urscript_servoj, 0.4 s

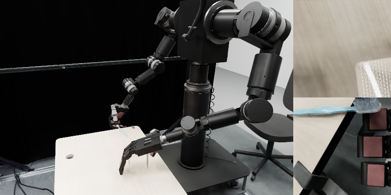R joints 120 -86 -108 -35 -20 42 103, 488 -316 -3, 85 40 -34, -31 -15 -94, 25, tips -24 92 160, -34 120 149, -41 136 122, -38 156 97. L joints 68 76 128 59 23 -2 131, 436 229 60, 3 -85 -52, -75 -36 55, 117, tips -34 -91 164, 54 -218 211, 49 -245 186, 48 -262 154. Camera 787 1213 804, -31 -89 -34, -94 33 0
servoj([2.1021, -1.4978, -1.8875, -0.6037, -0.3472, 0.7312, 1.7898]) # right
rq_move(200) # right
set_thumb([-0.024, 0.092, 0.160]) # right
set_index([-0.034, 0.120, 0.149]) # right
set_middle([-0.041, 0.136, 0.122]) # right
set_ring([-0.038, 0.156, 0.097]) # right
servoj([1.1888, 1.3228, 2.2274, 1.0240, 0.4023, -0.0376, 2.2827]) # left
rq_move(10) # left
set_thumb([-0.034, -0.091, 0.164]) # left
set_index([0.054, -0.218, 0.211]) # left
set_middle([0.049, -0.245, 0.186]) # left
set_ring([0.048, -0.262, 0.154]) # left

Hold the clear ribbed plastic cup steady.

rq_move(224) # right
set_thumb([-0.022, 0.093, 0.160]) # right
set_index([-0.032, 0.119, 0.148]) # right
set_middle([-0.041, 0.124, 0.111]) # right
set_ring([-0.038, 0.144, 0.088]) # right
servoj([1.1854, 1.3289, 2.2224, 1.0105, 0.4067, -0.0288, 2.2829]) # left
rq_move(26) # left
set_thumb([-0.033, -0.092, 0.163]) # left
set_index([0.039, -0.210, 0.207]) # left
set_middle([0.036, -0.234, 0.180]) # left
set_ring([0.030, -0.254, 0.151]) # left
